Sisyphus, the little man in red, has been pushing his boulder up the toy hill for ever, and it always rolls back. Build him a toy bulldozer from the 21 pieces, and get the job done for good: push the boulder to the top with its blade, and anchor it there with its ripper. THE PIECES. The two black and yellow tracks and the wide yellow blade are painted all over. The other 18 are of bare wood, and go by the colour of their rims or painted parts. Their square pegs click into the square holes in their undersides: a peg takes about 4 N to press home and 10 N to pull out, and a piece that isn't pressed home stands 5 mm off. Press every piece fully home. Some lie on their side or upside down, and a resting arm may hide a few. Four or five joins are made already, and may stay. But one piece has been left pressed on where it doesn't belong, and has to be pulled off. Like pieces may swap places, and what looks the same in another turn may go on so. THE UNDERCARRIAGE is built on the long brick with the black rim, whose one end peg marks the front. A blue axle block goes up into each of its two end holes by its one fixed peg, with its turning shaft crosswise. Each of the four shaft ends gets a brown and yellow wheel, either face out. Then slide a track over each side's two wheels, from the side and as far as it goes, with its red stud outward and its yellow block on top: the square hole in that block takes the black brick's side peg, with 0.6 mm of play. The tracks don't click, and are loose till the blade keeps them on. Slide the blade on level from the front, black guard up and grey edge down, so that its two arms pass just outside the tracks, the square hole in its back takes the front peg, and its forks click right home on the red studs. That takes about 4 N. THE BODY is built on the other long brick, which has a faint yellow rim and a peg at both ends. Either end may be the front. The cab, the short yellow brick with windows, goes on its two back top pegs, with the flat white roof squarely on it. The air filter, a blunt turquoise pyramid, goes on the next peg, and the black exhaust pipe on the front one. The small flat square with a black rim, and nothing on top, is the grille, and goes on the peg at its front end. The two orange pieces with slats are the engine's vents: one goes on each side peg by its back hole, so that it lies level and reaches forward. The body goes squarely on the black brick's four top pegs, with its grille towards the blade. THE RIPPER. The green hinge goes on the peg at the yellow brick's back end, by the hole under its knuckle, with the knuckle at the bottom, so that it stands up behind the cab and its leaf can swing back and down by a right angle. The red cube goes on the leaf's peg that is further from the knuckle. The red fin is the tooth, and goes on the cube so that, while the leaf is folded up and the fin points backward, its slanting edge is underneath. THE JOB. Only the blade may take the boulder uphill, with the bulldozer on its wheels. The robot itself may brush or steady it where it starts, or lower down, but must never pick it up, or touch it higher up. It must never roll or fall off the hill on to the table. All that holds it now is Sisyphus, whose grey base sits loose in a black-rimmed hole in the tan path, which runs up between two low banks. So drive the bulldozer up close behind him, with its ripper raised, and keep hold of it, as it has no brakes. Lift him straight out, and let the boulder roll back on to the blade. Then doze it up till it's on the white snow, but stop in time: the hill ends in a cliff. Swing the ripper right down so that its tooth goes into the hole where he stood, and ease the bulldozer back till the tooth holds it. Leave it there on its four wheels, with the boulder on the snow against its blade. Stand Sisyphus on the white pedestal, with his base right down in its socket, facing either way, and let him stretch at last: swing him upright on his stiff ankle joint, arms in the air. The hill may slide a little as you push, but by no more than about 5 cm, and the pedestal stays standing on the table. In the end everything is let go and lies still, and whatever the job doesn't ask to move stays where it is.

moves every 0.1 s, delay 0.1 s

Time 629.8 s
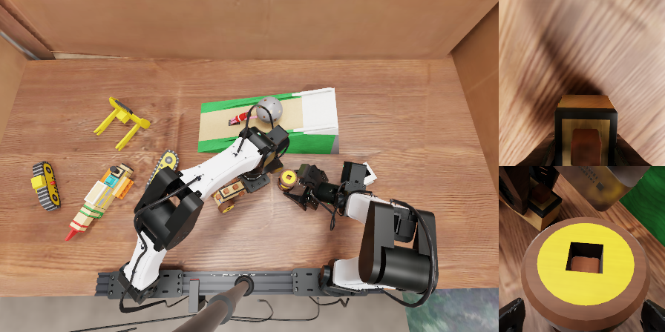C571 R528706311423550539545500589060 L497708310491599493553499415031

R500500500500500500460
R500500500500500500468
R500500500500500500469
R500500500500500500470
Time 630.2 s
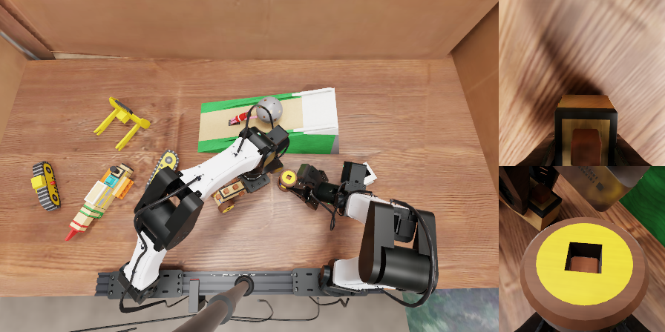C571 R528706311423550539545500589031 L497708310491599493553499415031

R500500500500500500470
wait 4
L502491501501500499490
L503483503502500498490
L504477504503500497490
L504473504503499496490
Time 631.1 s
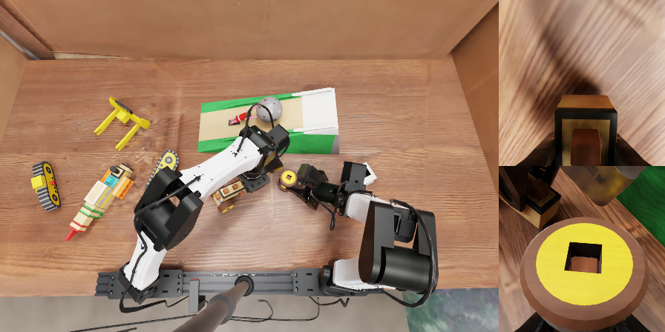C571 R528706311423550539545500589031 L497706310490599492553499415031

L502470502503497495490
L501468502502495493490
L500474500501490491490
L499483498499486489490
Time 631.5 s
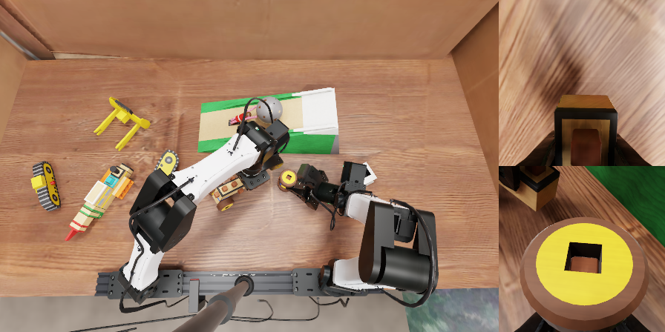C571 R528706311423550539545500589031 L496700311492599494554499416031

L497490494497483488490
L495497489494482488490
L494500486492481488490
L496499485491481488490
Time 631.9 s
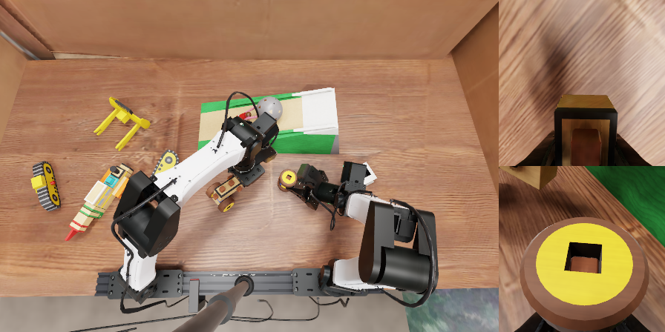C571 R528706311423550539545500589031 L494697312503600493567493426031

L496497485491480487490
L498496486492480485490
L498495485491480485490
L498494484490480485490
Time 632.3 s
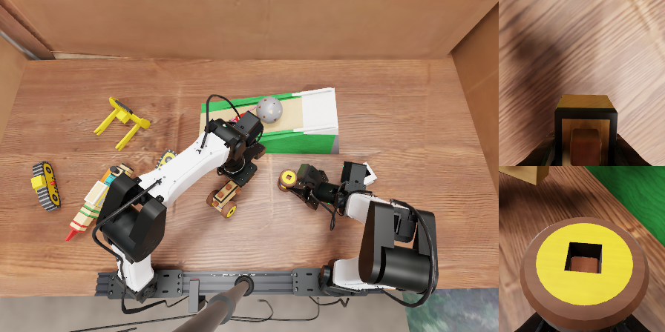C571 R528706311423550539545500589031 L492698311516598490578481441031

L498494484490480485490
L498494484490480484490
L498493483489481484490
L499493482488481484490
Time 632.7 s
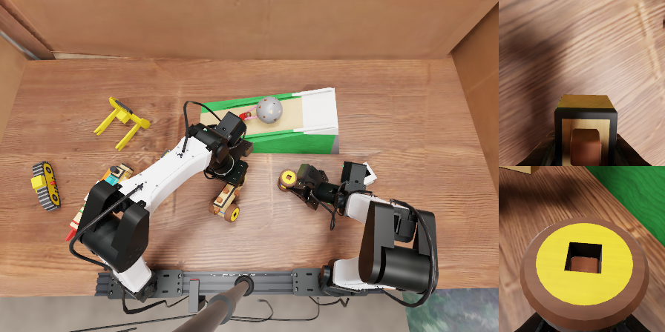C571 R528706311423550539545500589031 L489697309531595489585468459031

L499493482488482483490
L499493481488482483490
R501495503 L499492480487483483490
R501490505502500500490 L499491480486483482490
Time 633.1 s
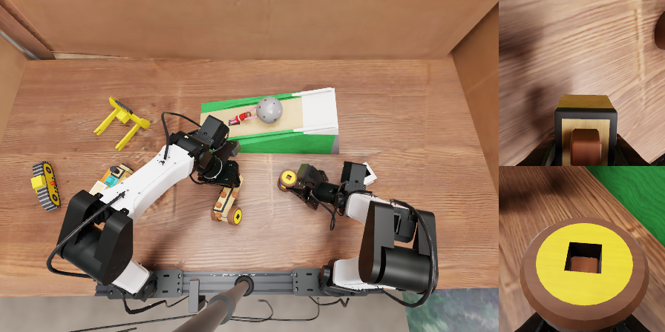C571 R528706311423550539545500589031 L487696307545589490586454478031

R501483508505500499490 L500491480486483482490
R501476510506500499490 L500491480486484481490
R499470509506500500490 L503492483486485481490
R497468508504499501490 L506493487485485481490
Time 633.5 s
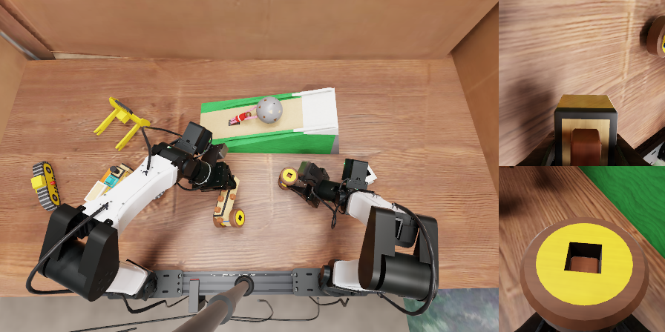C571 R528703312423550539545500589031 L485694304559580493581441498031

R488475501497497504490 L508494490484486481490
R480481497492495507490 L508495491482487480490
R473486493487494510490 L508495491481487480490
R471489491484494511490 L507496490480488480490
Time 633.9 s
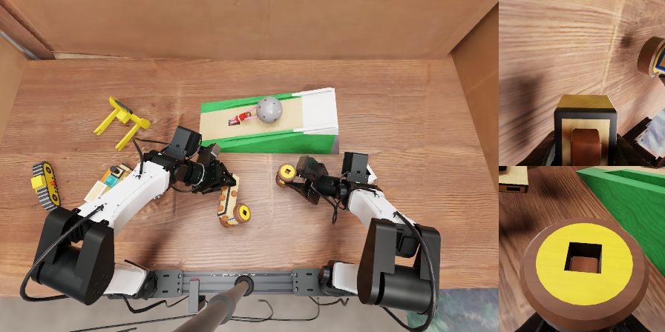C571 R524697311420550534542506591031 L486694306572570497569430516031

R471491490481494511490 L506497487479489480490
R471491488480494511490 L504497486478490479490
R472489489481494511490 L503495485477492479490
R472487489481494510490 L502493484476493479490
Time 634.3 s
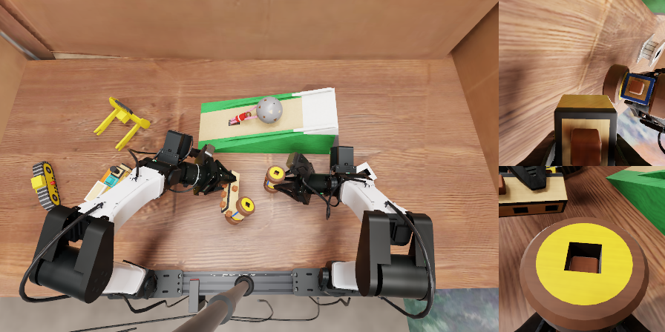C571 R516696308414547518534527590031 L486693308582557500553422533031

R473486488480495509490 L501492482476495478490
R473485488481495509490 L499493480476496478490
R473486487480495508490 L497493478475497479490
R474486486479495508490 L496492477475499479490
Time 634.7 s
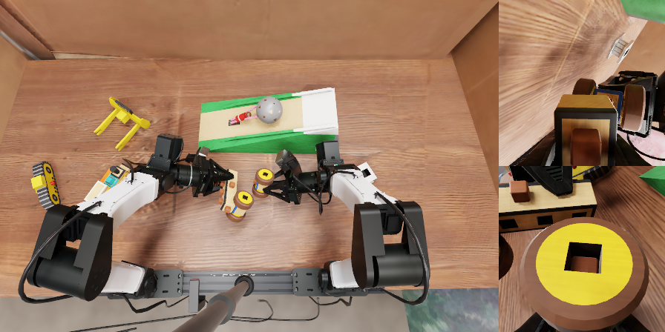C571 R507693304410543503525547585031 L485690308591541502535419547031

R482489491485497506490 L498494478479501484490
R483490495489498505490 L499495478482502486490
R483491496491498504490 L499497480485503488490
R482492495490498503490 L498497481485503488490
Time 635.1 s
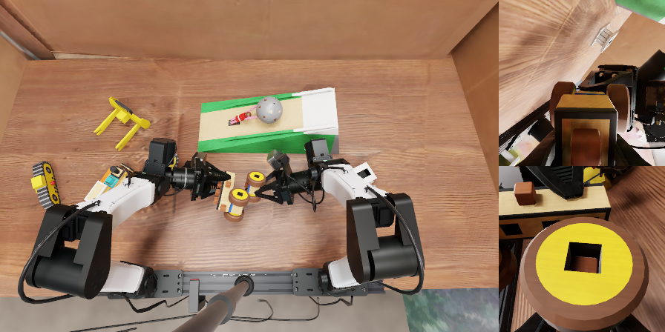C571 R502691300408539493519560577031 L484688306595530501524423559031

R486493498492499503490 L499498482488503490490
R488494499494499503490 L499499482488503491490
R489496498495500502490 L498500482488503491490
R488497498496500502490 L498499483489503491490
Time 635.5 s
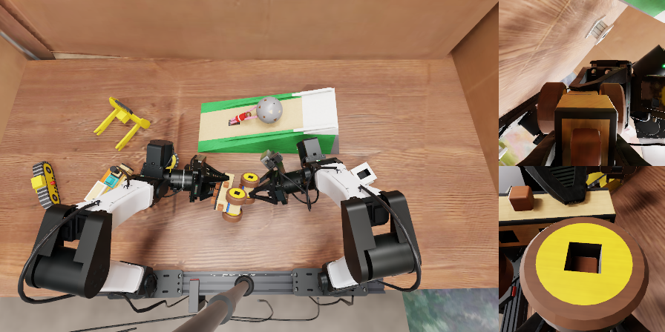C571 R498690300408537489517565574030 L484686305597525500519425563031

R490498495495500502490 L498502483490503493490
R493501491493500501490 L498505483490503494490
R496502489493500501490 L498505485491503495490
R498503489494500501490 L499504485492503495490
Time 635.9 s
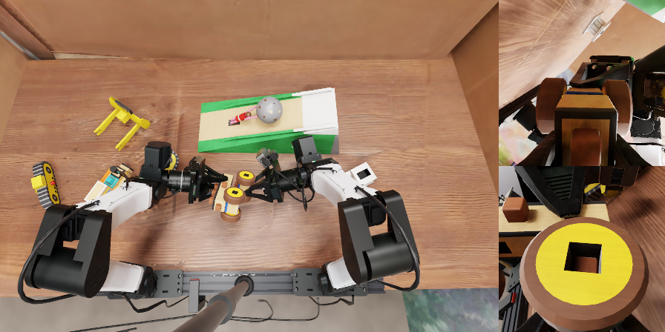C571 R495690301407536489517566573030 L483686304597522500517427566031

R499503489495500501490 L500503486493503495490
R499502490496499501490 L500503485493503495490
R499501491497499501490 L500503485494503495490
R499501491497499501490 L500503485494504495490
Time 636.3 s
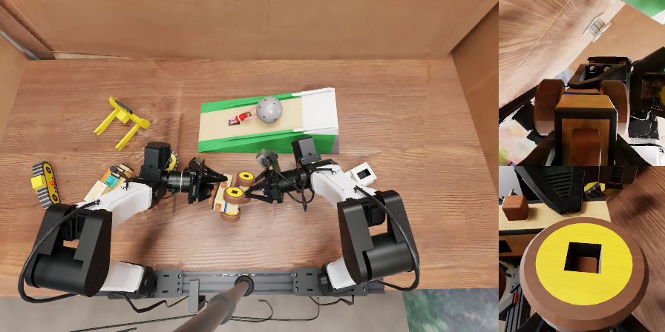C571 R495690300408536488518568571030 L483687304598522501516427567031

R499501491497499501490 L500502486494504495490
R499501491497499501490 L500502486494504495490
R499501491497499501490 L500502487495504495490
R499501492497499501490 L500502487495504495490
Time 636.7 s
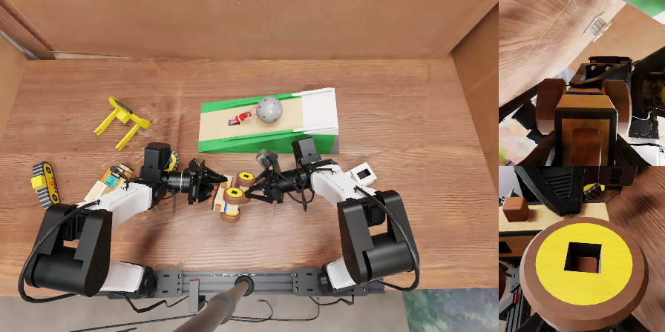C571 R495690300408536488518568571030 L483687304598522500516428568031

R499501491497499501490 L500502488495504495490
R499501492 L500501488495503495490
R499501492 L501501488496503495490
R499501493 L501501488495503496490
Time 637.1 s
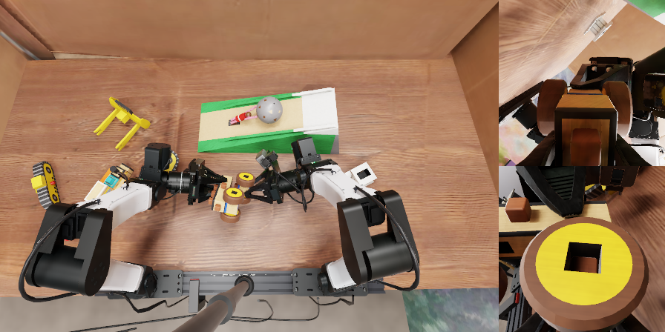C571 R495690300407536488517568571030 L483687304598522500516428567031

R499501493 L500502486494504496490
R499501493 L500502486494504496490
R499501493 L501500488496504495490
R499501493 L501499489497503495490
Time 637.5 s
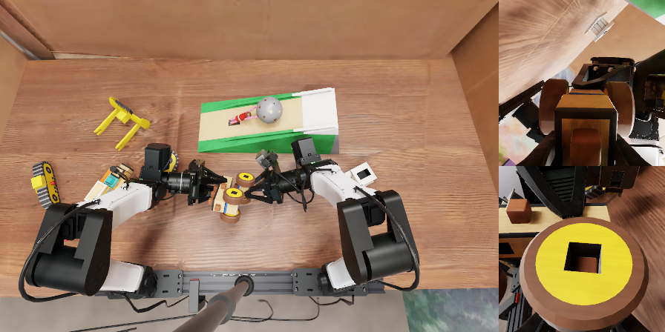C571 R495690299407536488517569571030 L482687303598522500516429569031

R499500495 L501499489497503495490
R500500497 L501500488496504496490
R500499498 L500501487495504496490
R500499498 L501500488496504495490
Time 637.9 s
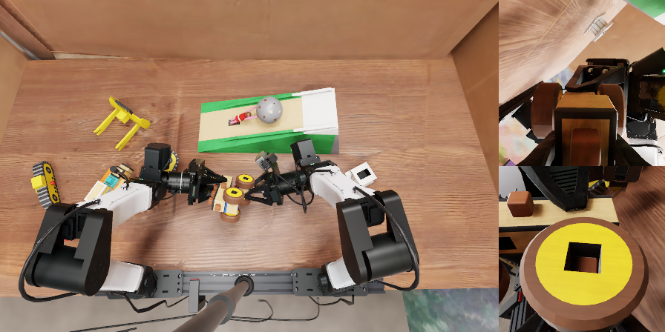C571 R495690298407535487517569570030 L482687303598522500516429569031

L501499491498503495490
L501499490498503495490
L501500489496503495490
L500501488495503496490
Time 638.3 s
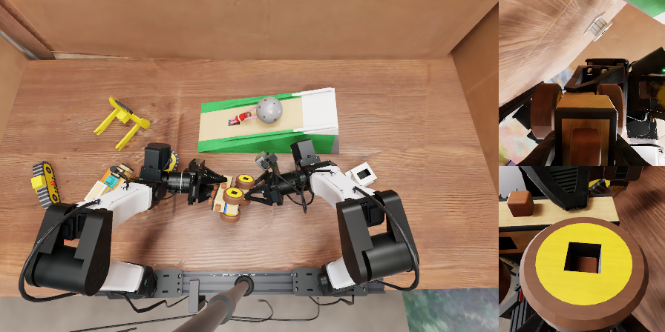C571 R495690298407535487516570570030 L483687304598522500516428568031

L500501487494504496490
L500501487495504496490
L501499490498503495490
L501498491498503495490
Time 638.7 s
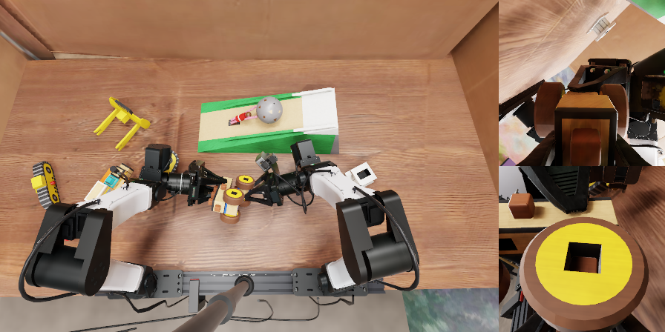C571 R495691298407535486516570569030 L482688303597522500516430569031

L501499489496503495490
L500501488495503496490
L500501488495503496490
R499500503501498502490 L501501488495503496490
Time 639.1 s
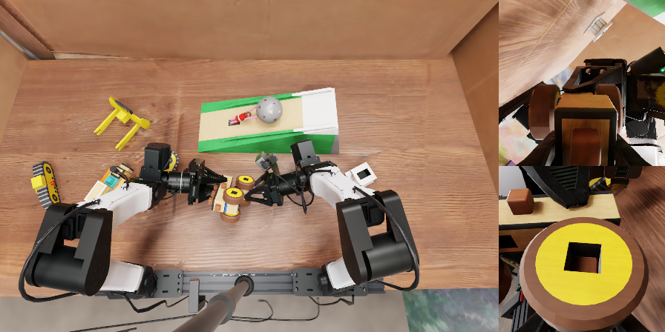C571 R495691298407535486516570569030 L483687303598522500516428568031

R499501506502496504490 L501500488495503495490
R499502511504495506490 L501500488495504496490
R498502517507495507490 L500501487495504496490
R498500517508496507490 L501500488496504495490
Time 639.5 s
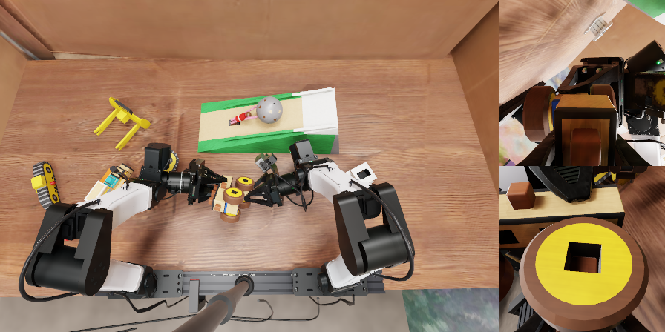C571 R494691297407532482512573567030 L482687303598522500516430569031

R498499514507497505490 L501498491498503495490
R497499513506498503490 L501499490498503495490
R498500512505499502490 L501499489496503495490
R498501511504500501490 L501500488496503495490
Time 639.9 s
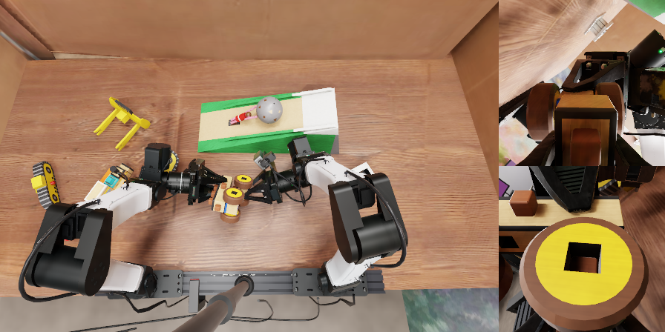C571 R494691298407529480507571570030 L483687303598522500516428568031

R499501510503501501490 L500501488495503496490
R499501509 L500502486494504496490
R500502508 L500502486494504496490
R500502507 L501500489497504495490
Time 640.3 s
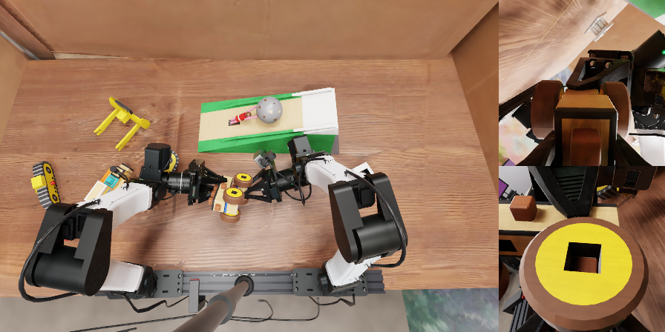C571 R493691299406529480507570572030 L482687303598522500516430569031

R500502506 L501499490498503495490
R500502506 L501499490498503495490
R500502506 L501500489496503495490
R500502506 L500501487495504496490
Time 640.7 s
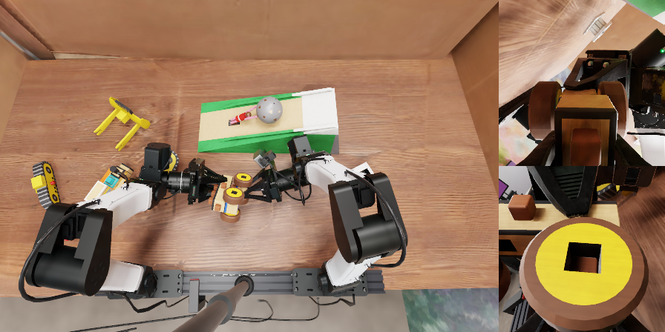C571 R493691299406529481507570571030 L483687304598522500516428567031

R500502506 L500501487494504496490
R500502505 L501500488496504495490
R500501505 L501498491498503495490
R500500505 L501499491498503495490
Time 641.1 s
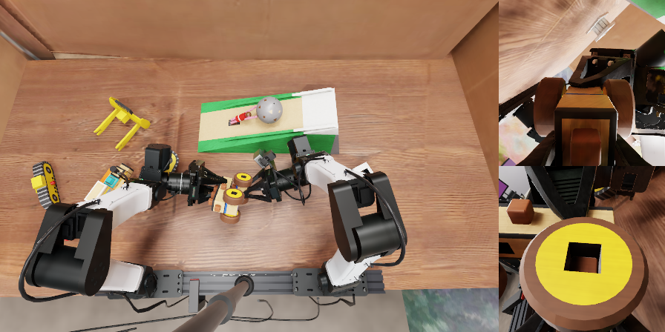C571 R493691300406529481507570571030 L482687303597522500516430569031

R500500505 L501499489496503495490
R500500505 L501500489496503495490
R500500505 L501500488495503496490
R500499505 L500501487495504496490
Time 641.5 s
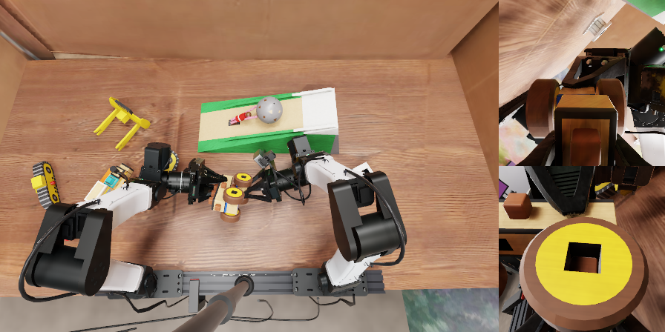C571 R493691300406529481507570571030 L483687304598522500516428567031

R500499505 L500501487495504496490
R500499505 L501500489497504495490
R500499504 L501499491498503495490
R500499504 L501499490497503495490
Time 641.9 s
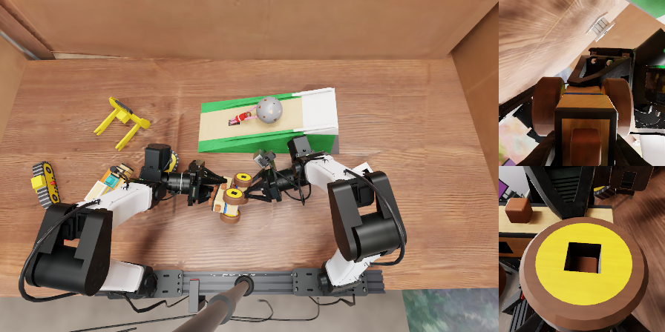C571 R493691300406529481507570571030 L482687303598522500516429569031

R500499503 L501500489496503495490
R500500503 L501500488495503495490
R500500503 L500501487495504496490
R500500503 L500502486494504496490
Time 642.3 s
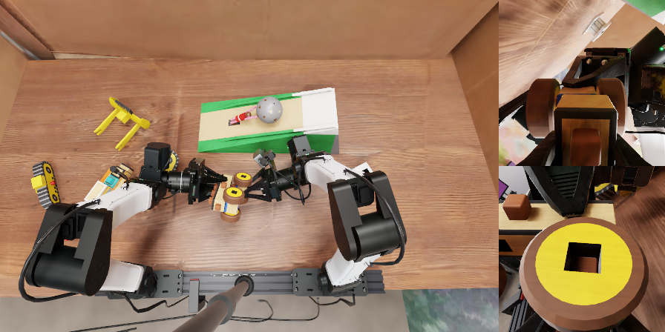C571 R493691300406529481507570571030 L483687304598522500516428568031

R500499503 L501500488496504495490
R500499503 L501498491498503495490
R500499502 L501499490498503495490
R500500502 L501500489496503495490
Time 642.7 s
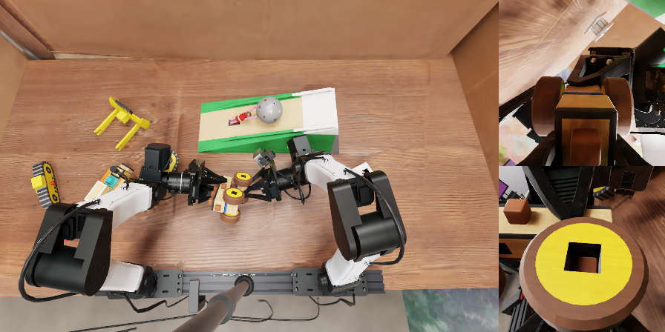C571 R493691300406529481507570571030 L483687303598522500516429568031

R500500502 L501500488495503496490
R500500502 L500501487495504496490
R500500502 L500501487495504496490
R500500502 L501500489497503495490
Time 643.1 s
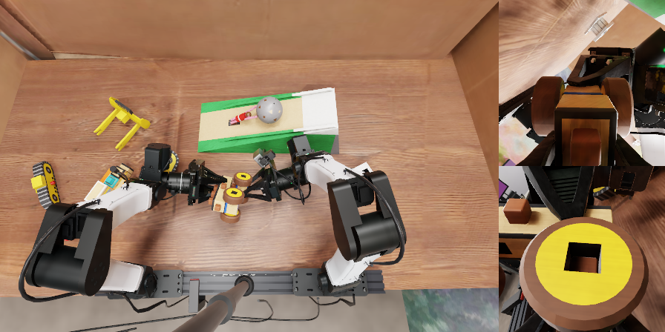C571 R493691300406529481507570571030 L482687303597522500516430569031

R500500502 L501498491498503495490
R500500502 L501500489496503495490
R500500502 L500501487494504496490
L500501487494504496490
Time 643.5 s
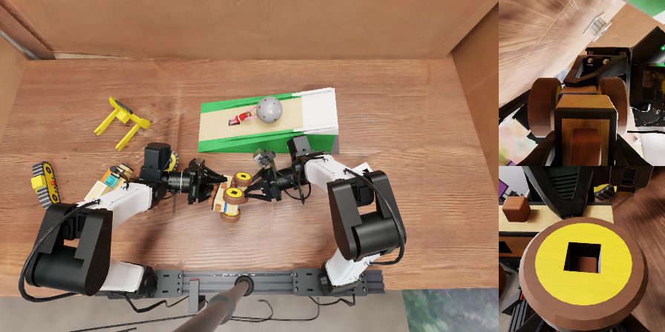C571 R493691300406529481507570571030 L483687303598522500516428568031

L501500489496503495490
L501498492499503495490
L501499490496503495490
L500501487494503496490
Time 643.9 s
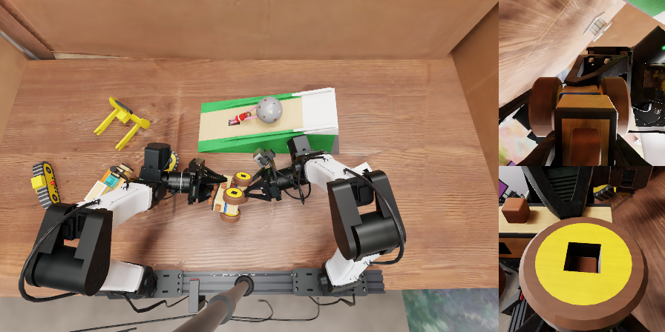C571 R493691300406529481507570571030 L483687304598522500516428567031

L500501488495503496490
L501501488495503496490
L501500488495503496490
L501500488495503496490
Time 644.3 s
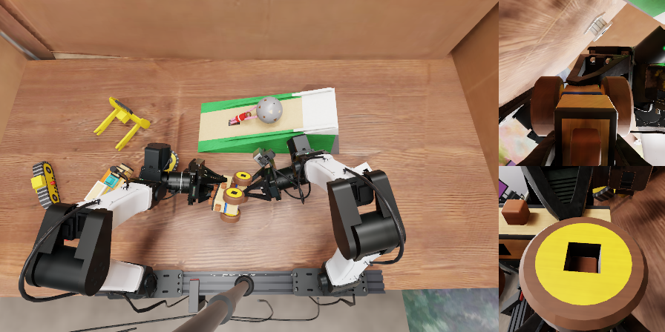C571 R493691301406529481507569572031 L483687303598522500516428568031

R500500501 L501500488495504496490
R500500502 L500501488495504496490
R500500502 L501499489497503495490
R500500501 L501498492499503495490
R499499501 L501499490497503495490
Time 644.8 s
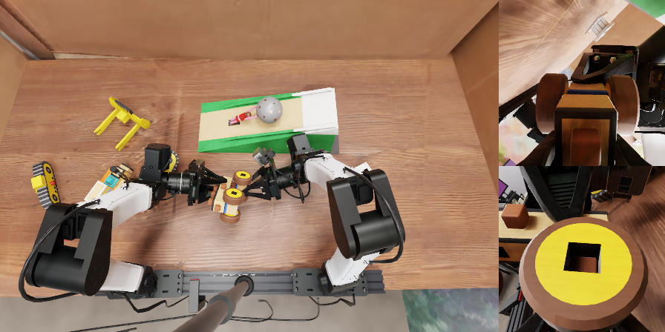C571 R493691301406529481507569572031 L482687303598522500516429568031

R499498500500499501490 L501501487495504496490
R498498500 L501501487495504496490
R497498501501499502490 L501500488495503495490
R497497500 L501499489497503495490
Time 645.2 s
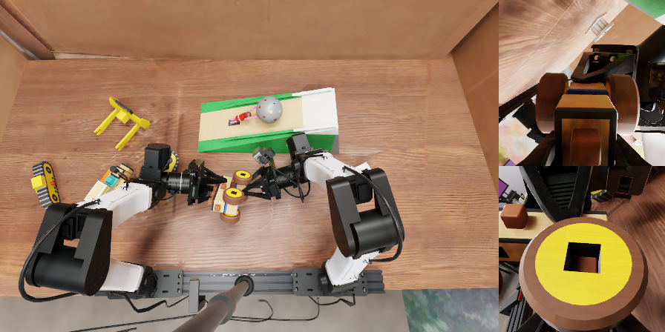C571 R493691301406529480506569572030 L482687303598522500516429568031

R498497498 L501500488496504495490
R499497498 L501501486494504496490
R499495498 L501501487495504496490
R499496500 L502500488496504495490
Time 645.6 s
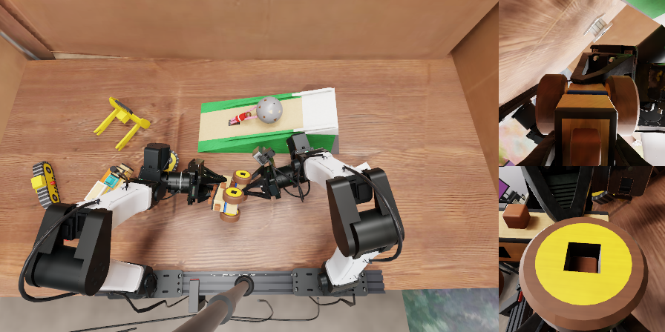C571 R493691302406528481506569572030 L482687303598522500516429569031

R499496502 L502499488497504495490
R499498502 L502499488497504495490
R499500501 L502500488496504495490
R498501499 L502500487496504495490
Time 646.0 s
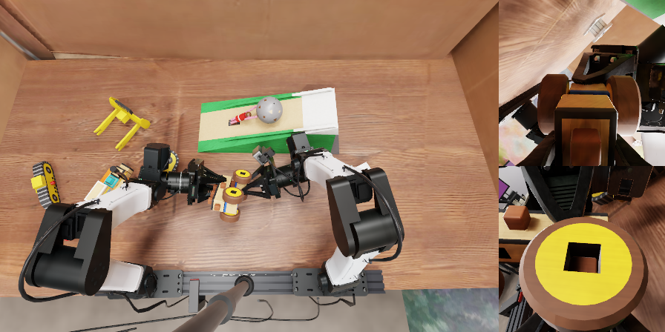C571 R493691302406528481505569572030 L482687304598522501516429569031

R498501497 L502500487496504495490
R499499497 L502500487496504495490
R499498496 L503500486495504495490
R499499496 L503500486495505495490
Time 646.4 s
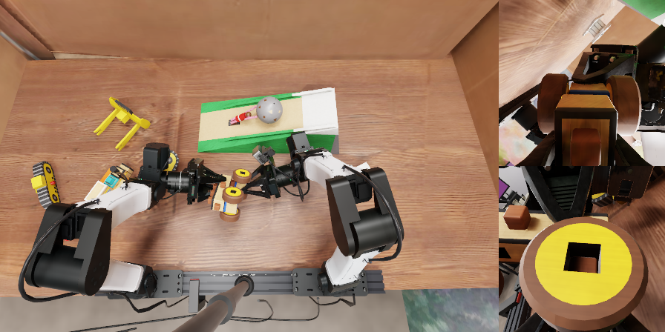C571 R492691303406528481505568573030 L482687304598522501515428568031

R499499497 L502501486495505496490
R499499497 L502501486495504496490
R499499497 L503499488498504495490
R499499497 L503498489498504495490
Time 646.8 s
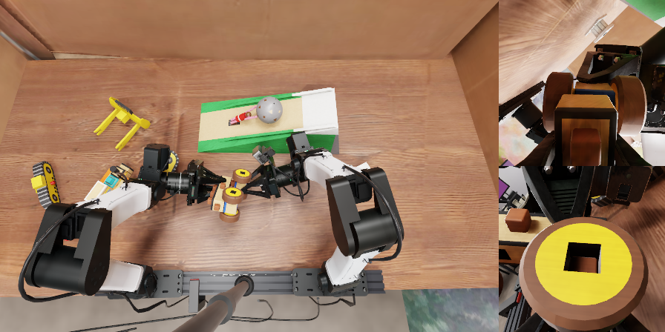C571 R492691303406528481505568573030 L482687304597522501516429569031

R499499497 L502500487496504495490
R499499497 L502500487495504495490
R499499497 L503500486495504495490
R499499497 L503500486495504495490
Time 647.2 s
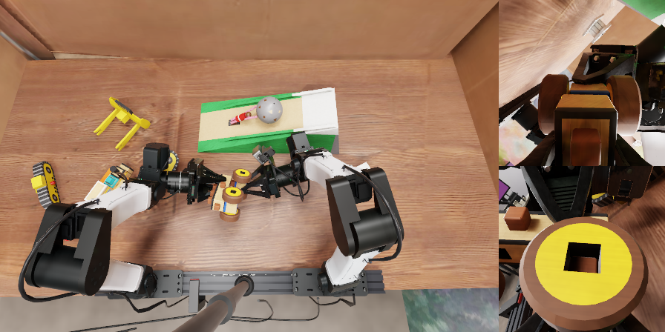C571 R492691302406527481505569572030 L482687304598522501515428568031

R500499497 L502501486495504496490
R500499497 L502502485494504496490
R500500497 L502501485495505496490
R500499498 L502501486495505496490
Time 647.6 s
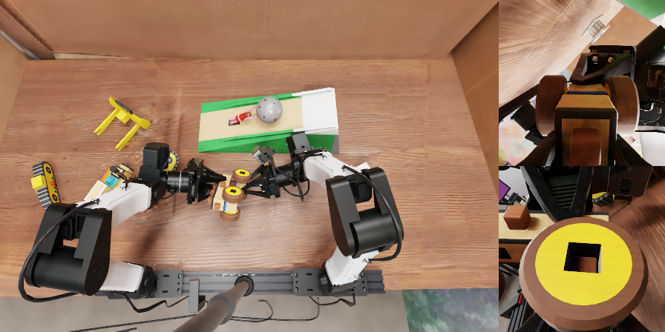C571 R492691302406527481505569572030 L482687304598522501515429569031

R500499497 L502500487497504495490
R500499498 L503498489499504495490
R500499498 L503499488497504495490
R500499498 L503500486495504495490
